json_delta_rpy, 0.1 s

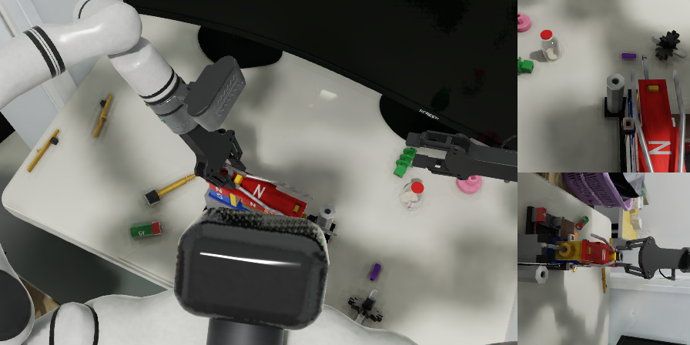R 345 -204 282, 26 88 -38, 5 38 92, 52. L 322 70 178, -17 -47 -87, -94 33 0, 28. Camera -44 -20 981, 42 5 -91, 13 -99 0

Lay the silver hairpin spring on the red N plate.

{"right": {"grip": 0.83}, "left": {"position": {"x": -0.3, "y": 0.0, "z": -2.4}, "grip": 0.00}}
